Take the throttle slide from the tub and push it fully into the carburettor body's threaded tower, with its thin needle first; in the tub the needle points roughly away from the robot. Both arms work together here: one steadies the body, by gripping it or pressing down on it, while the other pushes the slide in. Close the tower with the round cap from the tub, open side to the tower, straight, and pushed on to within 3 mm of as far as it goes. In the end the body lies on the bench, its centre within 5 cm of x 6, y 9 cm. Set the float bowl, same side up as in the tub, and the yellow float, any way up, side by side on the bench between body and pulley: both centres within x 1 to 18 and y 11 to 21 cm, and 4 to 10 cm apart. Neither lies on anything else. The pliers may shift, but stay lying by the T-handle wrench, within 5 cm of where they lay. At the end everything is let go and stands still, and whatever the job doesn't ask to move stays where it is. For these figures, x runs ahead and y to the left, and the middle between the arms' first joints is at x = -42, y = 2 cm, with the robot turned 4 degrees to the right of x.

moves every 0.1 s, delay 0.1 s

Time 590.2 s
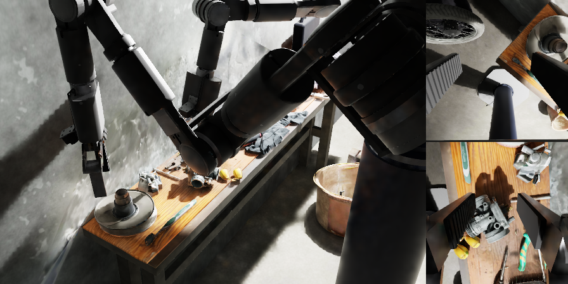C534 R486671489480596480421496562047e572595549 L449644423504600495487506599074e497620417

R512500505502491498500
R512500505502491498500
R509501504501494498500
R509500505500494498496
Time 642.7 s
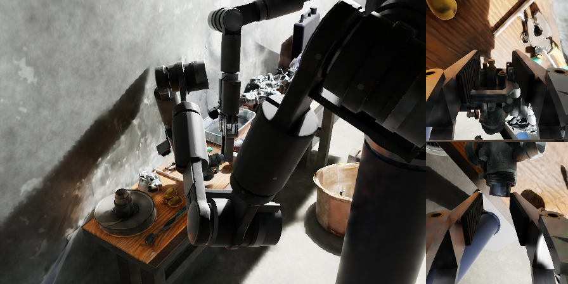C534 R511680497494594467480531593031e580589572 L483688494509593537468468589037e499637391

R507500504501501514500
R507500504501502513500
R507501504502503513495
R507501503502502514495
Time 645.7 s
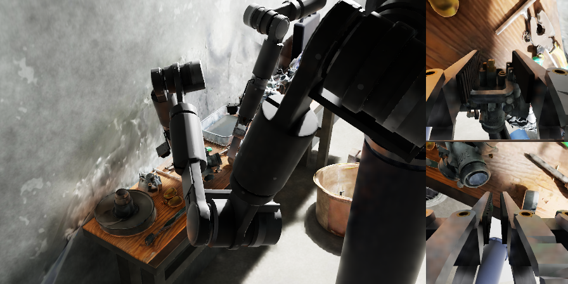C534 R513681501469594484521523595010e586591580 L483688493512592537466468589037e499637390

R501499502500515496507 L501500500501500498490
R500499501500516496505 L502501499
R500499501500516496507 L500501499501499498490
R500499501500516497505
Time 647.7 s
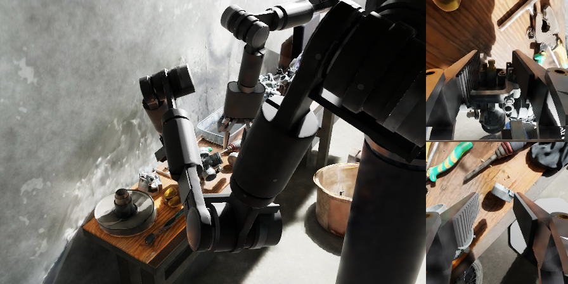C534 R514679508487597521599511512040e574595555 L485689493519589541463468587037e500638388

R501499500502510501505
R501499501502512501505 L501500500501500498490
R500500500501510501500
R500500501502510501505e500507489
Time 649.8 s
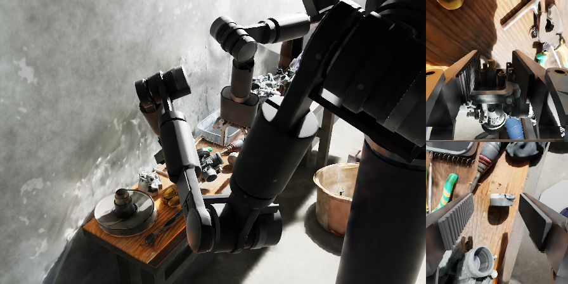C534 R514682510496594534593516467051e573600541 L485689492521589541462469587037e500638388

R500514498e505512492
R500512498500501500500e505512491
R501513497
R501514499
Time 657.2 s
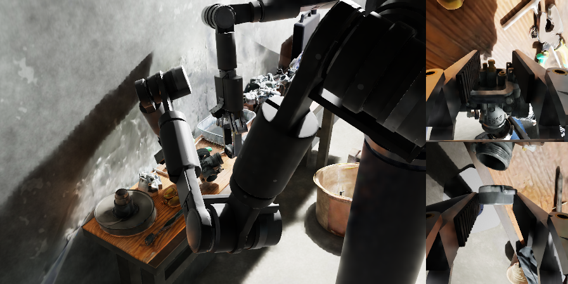C534 R514680502508596475449526582038e577595563 L485689492521589541462469587037e500638388

R498500498
R499500498
hold
hold
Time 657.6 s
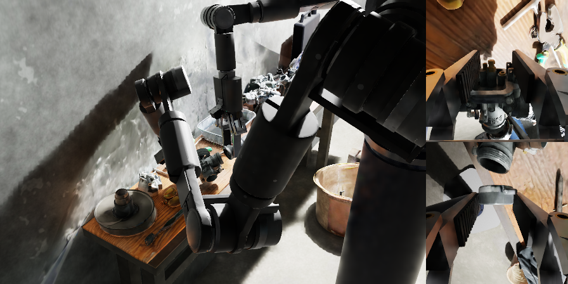C534 R514680502508596475449526582038e577595562 L485689492521589541462469587037e500638388

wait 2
R499500499
R498500499
R498500499
R498500499
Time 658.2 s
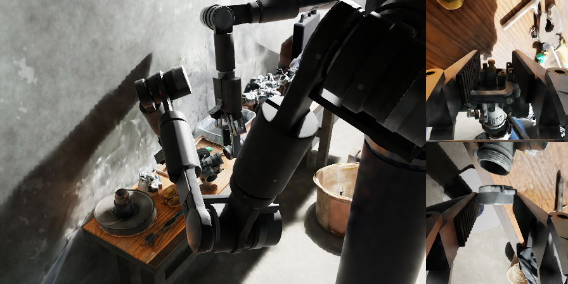C534 R514680501508596475449526582038e577595562 L485689492521589541462469587037e500638388

R498500498
R498500498500499499490
R498499498
R497499498
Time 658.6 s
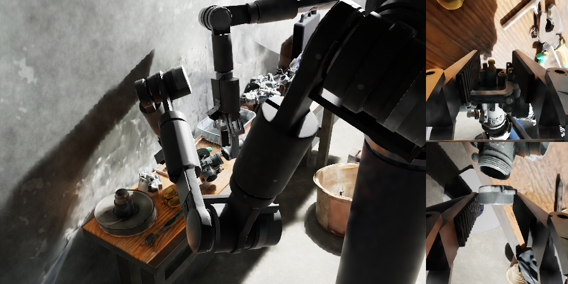C534 R512680501509596474449526582038e576594560 L485689492521589541462469587037e500638388

R497500499
R498500499
R498499498
R498499499
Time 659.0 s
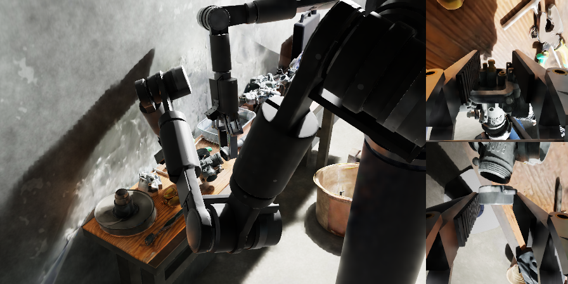C534 R512680500509596474449526582038e575594559 L485689492521589541462469587037e500638388

R498500499
R499500498
R499500498
R498500498
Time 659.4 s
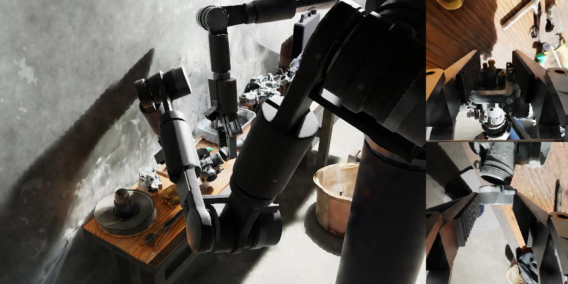C534 R511680500509596474449526582038e575594558 L485689492521589541462469587037e500638388

R498500498
R498501498
R499500498
R500500498
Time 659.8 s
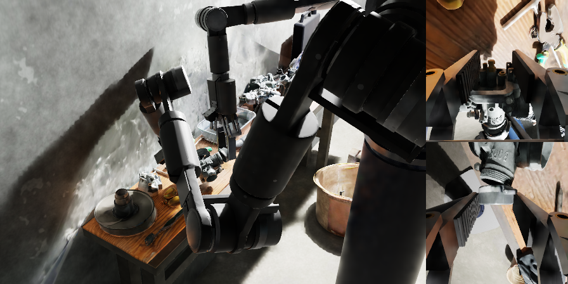C534 R511680499509596475449526582038e574593557 L485689492521589541462469587037e500638388

R499500498
R499500498
R499500498
R500500498
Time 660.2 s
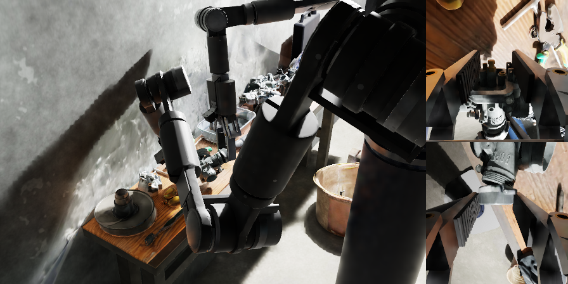C534 R510680498509596475449526582038e574593556 L485689492521589541463469587037e500638388

hold
R499499498500501499490
R500499498500503499490
R500499497501504499490
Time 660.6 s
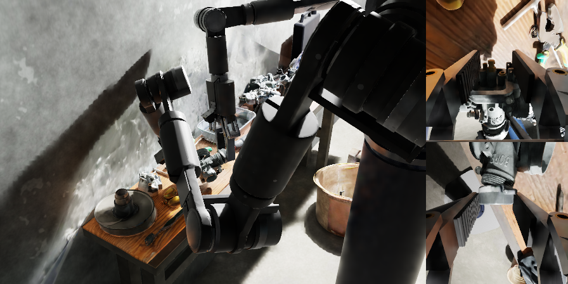C534 R510680498509596475450526583038e573593555 L485689492521589541463469587037e500638388

R500500498501504499490
R499500497500503499490
R499500498500506498490
R499500497501509498490
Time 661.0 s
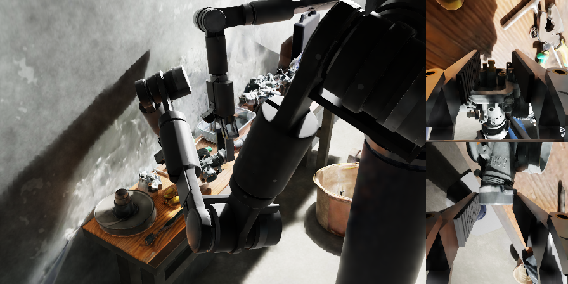C534 R510680498509596475457526586038e573593555 L485689492521589541463469587037e499638388

R499500497501510498490
R500500498500507498490
R499500498500507498490
R498500498501509498490
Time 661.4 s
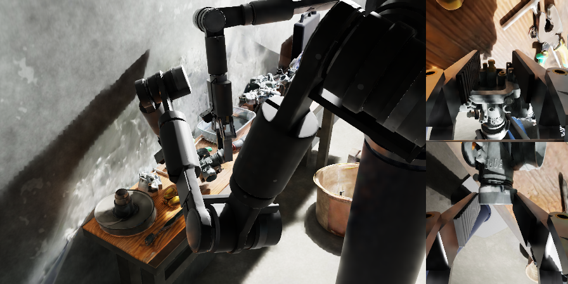C534 R509680497509596475469526591038e573593554 L485689492521589541462469587037e499638388

R498500498501509497490
R498500498501507498490
R498500498500503499490
R499501500
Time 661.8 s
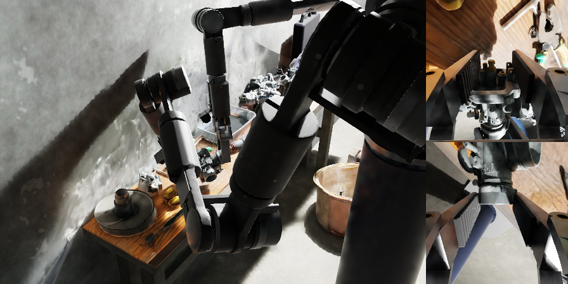C534 R509680496510596476481526595038e572593552 L485689492521589541462469587037e499638388

R498501500e501504497
R497501500
R498501498
hold
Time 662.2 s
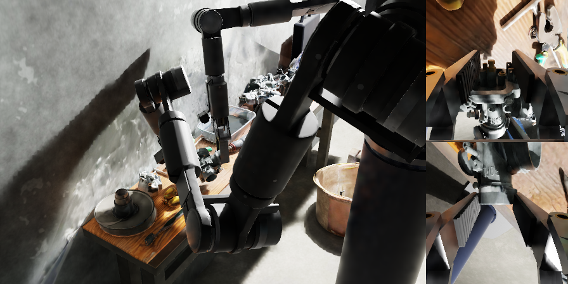C534 R508680496510596475481526595038e572594551 L485689492521589541462469587037e499638388

R498500500
R498500500
R498501500
R498501500
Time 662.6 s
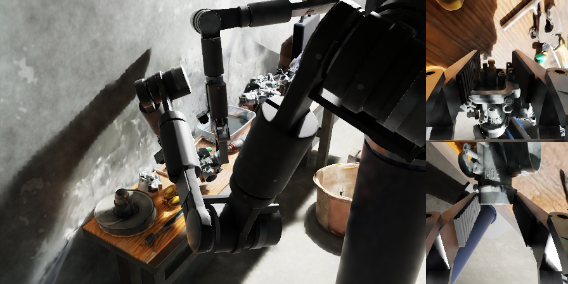C534 R508681496510596475481527594038e572593550 L485689492521589541462469587037e499638388

R498501499
R497501499
R498501500
R498500500
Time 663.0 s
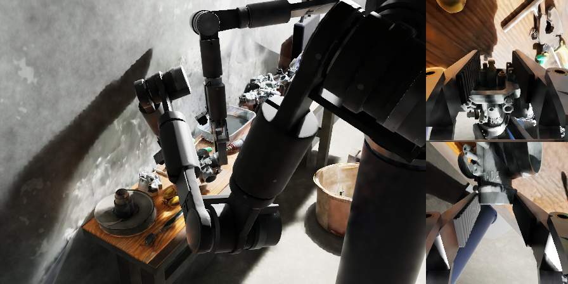C534 R507681495510596474481527594038e571593549 L485689492521589541462469587037e499638388

R497500499
R498501499
R498501499
R497500499
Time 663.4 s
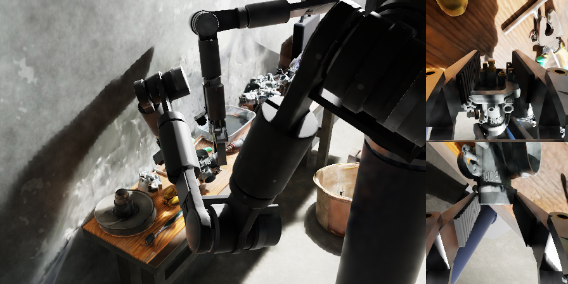C534 R506681495510596475481527594038e571593548 L484690492521589541462469587037e499638388

R498500499
R498501499
R497501499
R497500499
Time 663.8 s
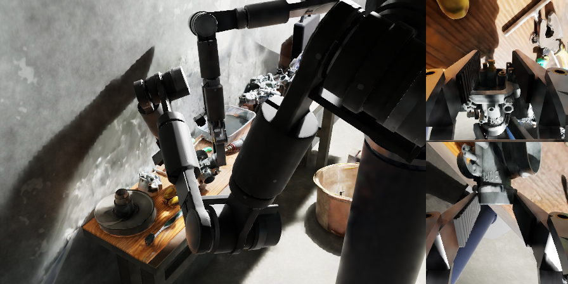C534 R506682495511596475481527594038e571592547 L484690491520589541462469587037e499638387

R500500500
L502499501
L501499501
L501499501
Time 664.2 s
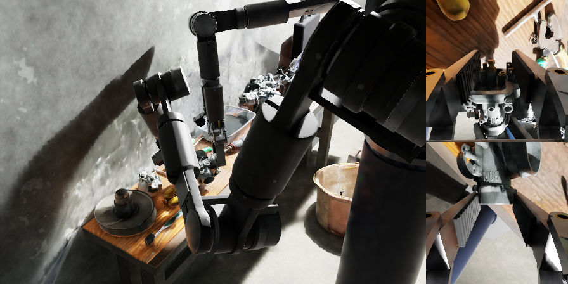C534 R506682495511596475480527594038e570592547 L483690491520589541462469587037e499638387

L502499501
R499500500500500500514 L502499501
L502499501
R499500500500500500518 L502499502
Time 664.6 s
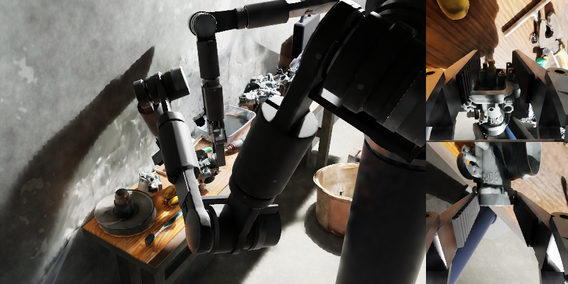C534 R505682495510596475480527594044e570592547 L484689492521589541462469587037e499638387

R500500500500500500510
R500500500500500500506
hold
hold
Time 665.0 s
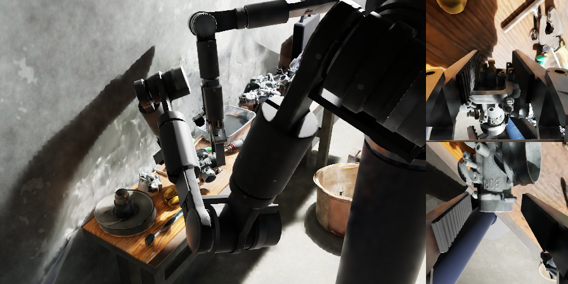C534 R505682495510596474481527594056e571592547 L484689492521589541462469587037e499638388

hold
R503496503
R507492506
R508490507
R508491508
R507491508
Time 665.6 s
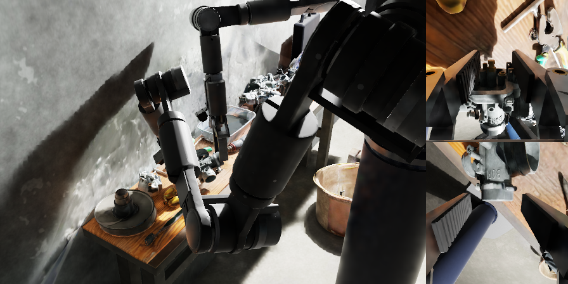C534 R507678496510596474480527594056e572593551 L484689492521589541462469587037e499638388

R507491507
R507491507
R506492507
R506493508 L499500500500501501490
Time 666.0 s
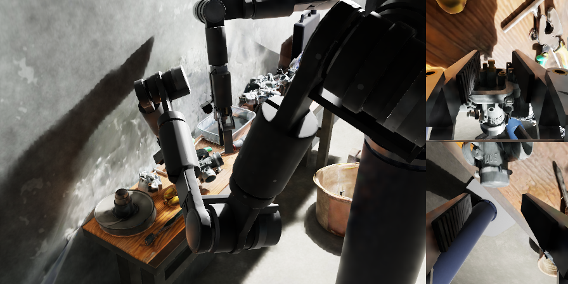C534 R510674499510596474480527594056e574593557 L484689492521589541462469587037e499638388

R507493510 L499500500500502502490
R507493511 L499500500499503503490
R507492511 L499500501498503503490
R506492510 L499500501499503503490
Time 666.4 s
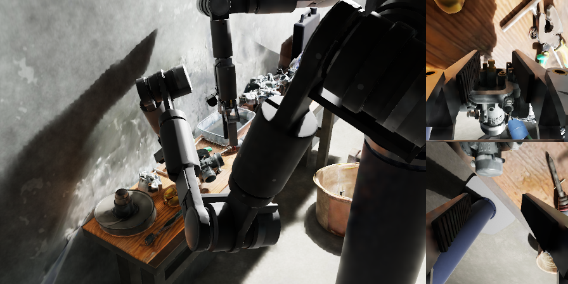C534 R513671502510596474480527594056e576593562 L485689492520590540465469588037e499637388

R506492510 L499500501499504503490
R507492511 L499500501499504503490
R506494510 L498500501499503503490
R502497505 L498500502497506507490
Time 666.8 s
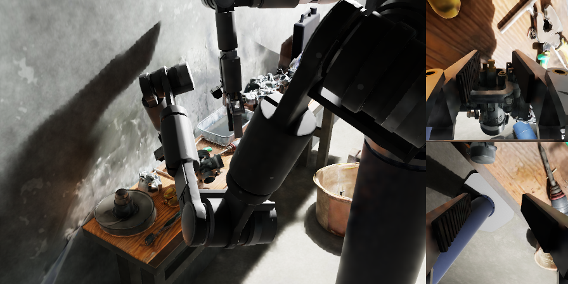C534 R516668506510596474480527594056e578592566 L484689493518591537470469590037e497636390

L497500503495510510490
L497499504495512510490
L495499504494512510490
L496499504494511510490
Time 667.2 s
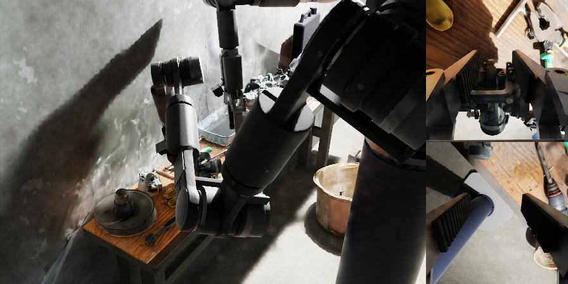C534 R517668507510596475480527594056e578592567 L483690493511595528487473595037e494632395

L496499505494512510490
L497499504493512509490
L496499503493512508490
L498501503496507505490
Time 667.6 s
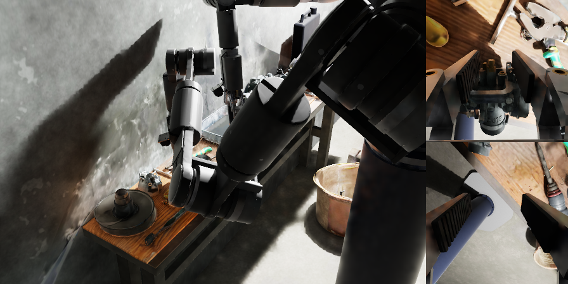C534 R517668507510596475480527594056e578592567 L481690495502598518507482598037e492627402

L498503503499502502490
L499505501
L499505499
L500503499500501501519
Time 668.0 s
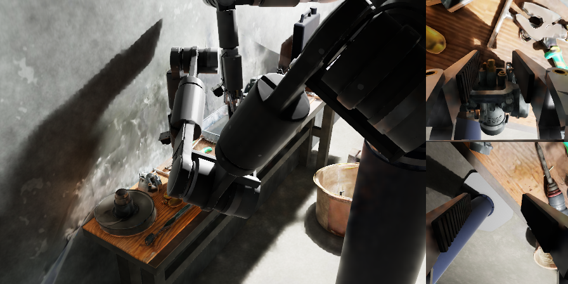C534 R517668507510596475480527594056e578592567 L481691496500599516511484598037e491626405

L500501500500501501519e504503502
L500501500499500500517e504502502
L501501500500500500507
hold
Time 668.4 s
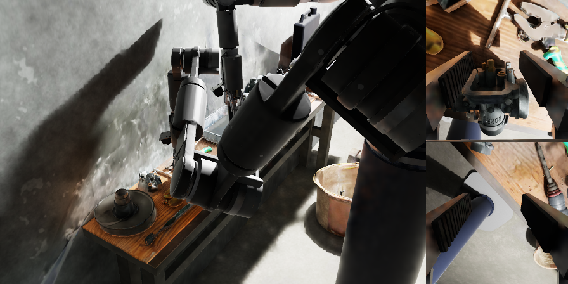C534 R517668507510596475480527594056e578592567 L481691496499599516511484598052e492626405

hold
hold
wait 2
L500494499
L500488498
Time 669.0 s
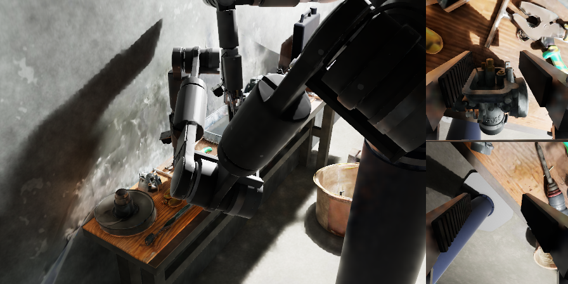C534 R517668507510596475480527594056e578592567 L481691496499599516511484598052e492626405

L499486499
L499485499
L500485498
L499486498
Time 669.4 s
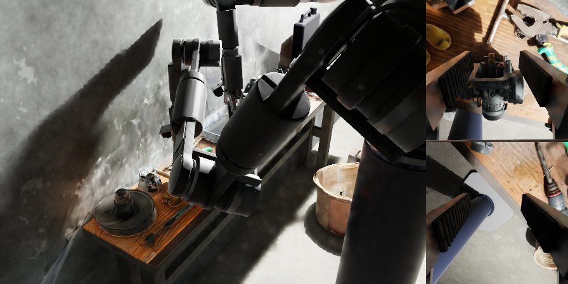C534 R517668507510596475480527594056e578592567 L481685495499599516512484598052e491625405

L499487499
L499488499
L500489499
L500489499
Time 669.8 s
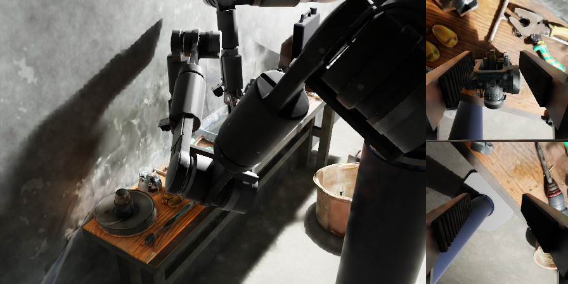C534 R517668507510596475480527594056e578592567 L481680494499599516512484598052e490624406

L499490499
L499491500
L500492500
L500493500
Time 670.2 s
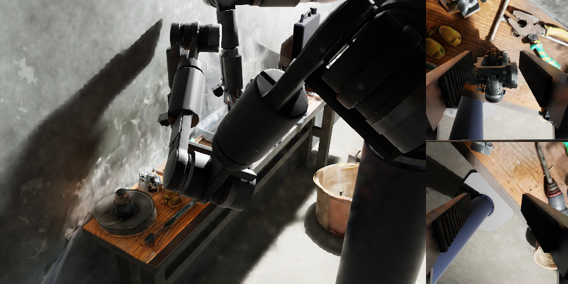C534 R517668507510596475480527594056e578592567 L481676494499599516512484598052e489623406

L500493499
L500494499
L500495500
L500495500
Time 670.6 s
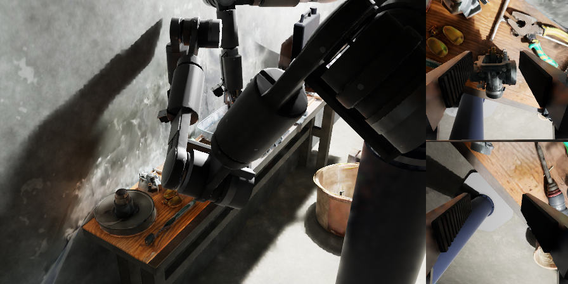C534 R517668507510596475480527594056e578592567 L481674493499599516512484598052e489622407

L500496500
L500496500
L500496500
L499497500
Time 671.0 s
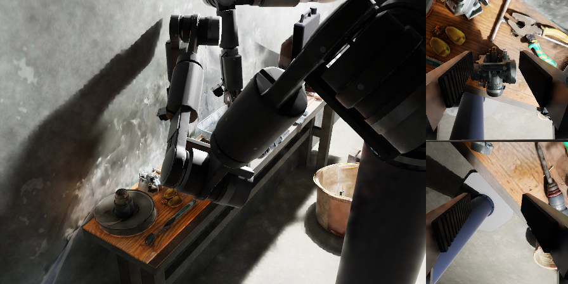C534 R517668507510596475480527594056e578592567 L481672493499599516512485598052e488622407

L500497500e495496500
L500497500e495495500
L498497499
L499497499
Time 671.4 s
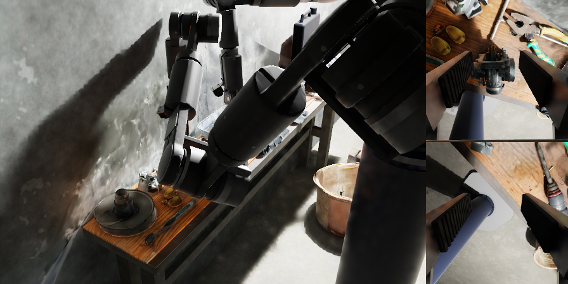C534 R517668507510596475480527594056e578592567 L481671493499599516512484598052e487621407

L500497500
L500498500
L500498500
L500498499
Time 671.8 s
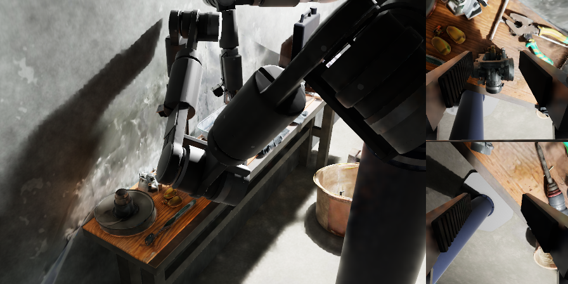C534 R517668507510596475480527594056e578592567 L481670493499599516512484598052e487620407

L500497499
L500497500
L499498500
hold
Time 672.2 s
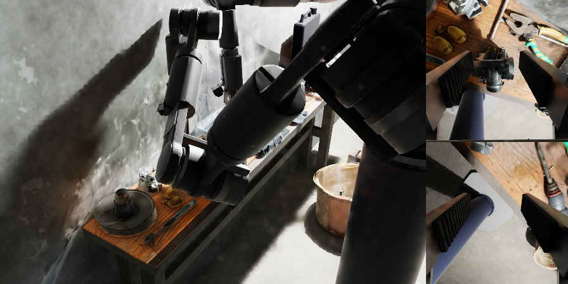C534 R517668507510596475480527594056e578592567 L481669493499599516512484598052e487620407

hold
hold
hold
hold
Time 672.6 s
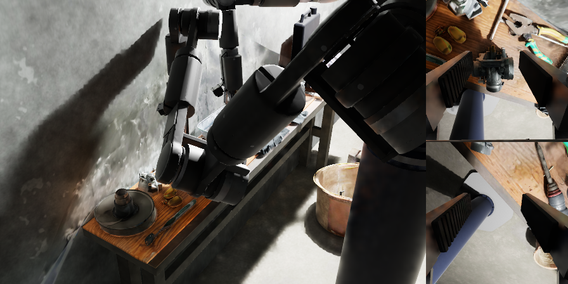C534 R517668507510596475480527594056e578592567 L481669493499599516512484598052e487620407

hold
hold
hold
hold
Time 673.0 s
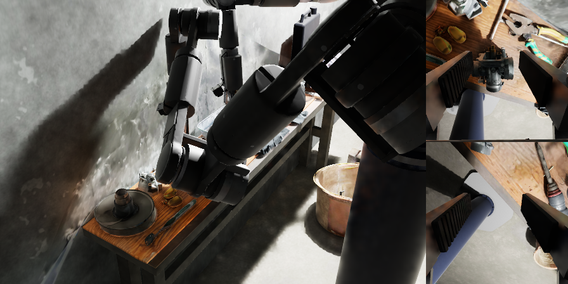C534 R517668507510596475480527594056e578592567 L481668493499599516512484598052e487620407

hold
hold
hold
hold
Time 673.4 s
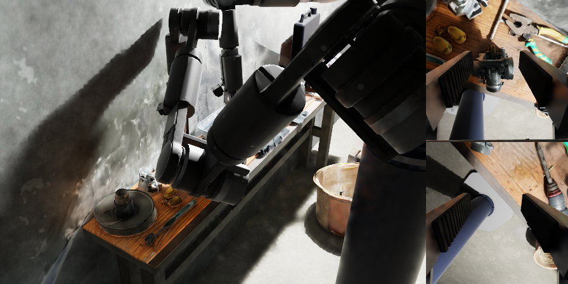C534 R517668507510596475480527594056e578592567 L481668493499599516512484598052e487620407

done
